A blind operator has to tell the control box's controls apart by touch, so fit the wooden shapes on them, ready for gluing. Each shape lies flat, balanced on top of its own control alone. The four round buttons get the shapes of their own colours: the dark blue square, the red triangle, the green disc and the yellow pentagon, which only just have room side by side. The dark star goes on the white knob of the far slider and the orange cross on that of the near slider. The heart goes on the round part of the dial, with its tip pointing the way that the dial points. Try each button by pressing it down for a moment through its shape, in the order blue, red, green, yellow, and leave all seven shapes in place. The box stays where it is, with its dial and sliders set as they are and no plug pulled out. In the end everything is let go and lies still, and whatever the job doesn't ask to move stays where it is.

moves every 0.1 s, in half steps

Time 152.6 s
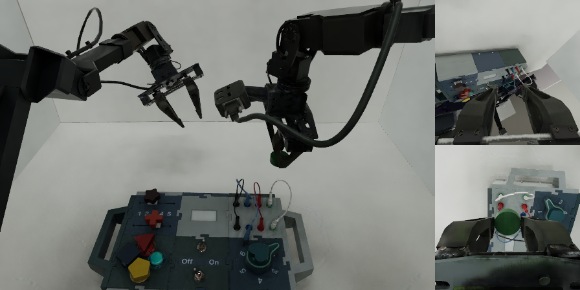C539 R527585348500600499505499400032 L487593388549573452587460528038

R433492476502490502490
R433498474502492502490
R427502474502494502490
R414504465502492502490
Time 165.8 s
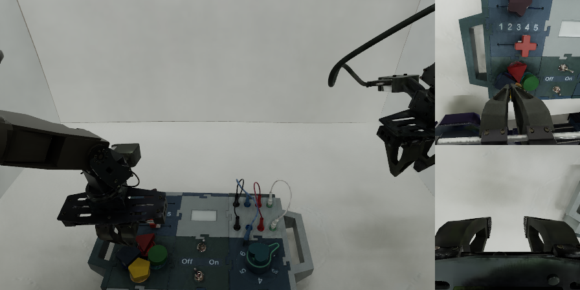C539 R582588344500600500402500478040 L465610322504600506600496501000

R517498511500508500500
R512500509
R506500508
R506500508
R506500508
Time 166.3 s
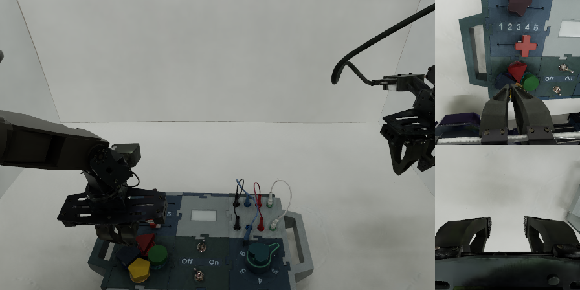C539 R584588345500600500402500480040 L465610322504600506600496501000

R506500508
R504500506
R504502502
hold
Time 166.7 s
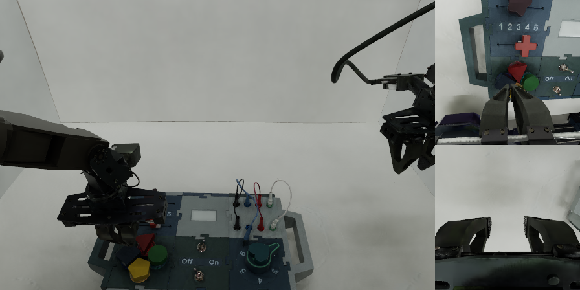C539 R584588346500600500402500481040 L465610322504600506600496501000

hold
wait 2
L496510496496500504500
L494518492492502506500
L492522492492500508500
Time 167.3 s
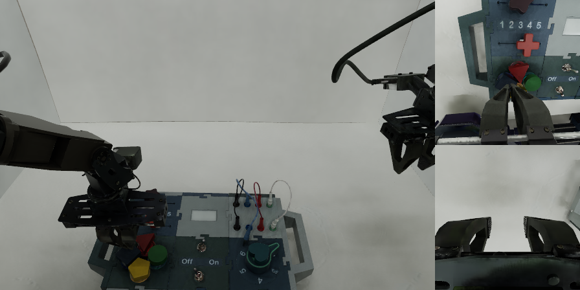C539 R584588346500600500402500481040 L465612321502600503600498500000

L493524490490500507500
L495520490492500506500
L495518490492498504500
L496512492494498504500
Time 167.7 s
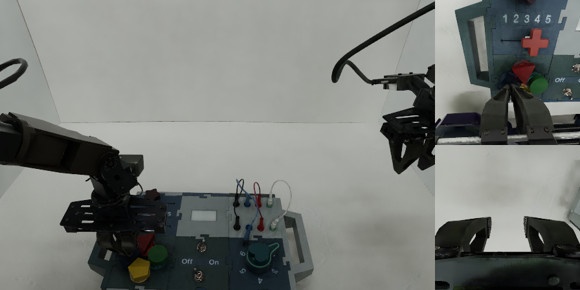C539 R584588346500600500402500481040 L464615320499600499600501500000

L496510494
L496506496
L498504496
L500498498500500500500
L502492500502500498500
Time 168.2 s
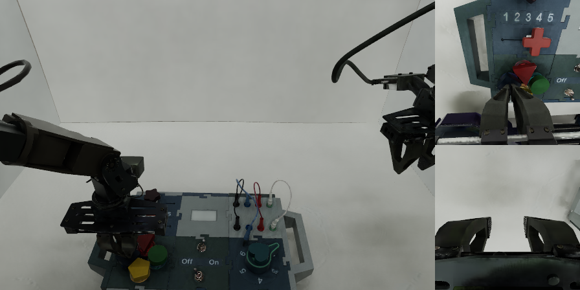C539 R584588346500600500402500481040 L464615320499600498600501500000

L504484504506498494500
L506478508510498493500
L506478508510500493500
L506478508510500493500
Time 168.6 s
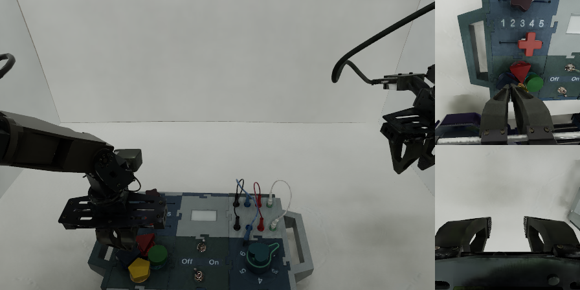C539 R584588346500600500402500481040 L465612321502600503600498500000

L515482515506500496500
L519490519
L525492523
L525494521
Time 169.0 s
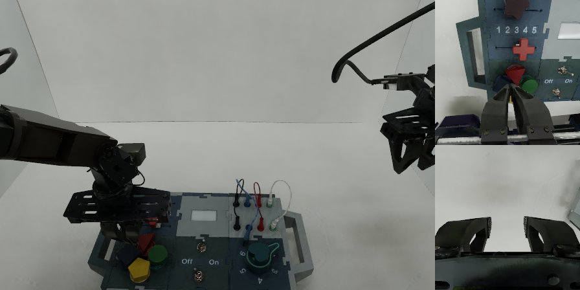C539 R584588346500600500402500481040 L466611324503600504600497500000

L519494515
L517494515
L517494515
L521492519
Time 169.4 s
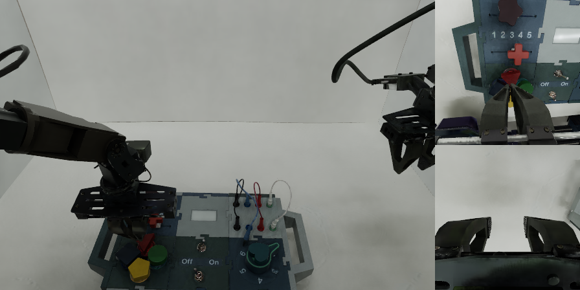C539 R584588346500600500402500481040 L468611326503600504600497500000

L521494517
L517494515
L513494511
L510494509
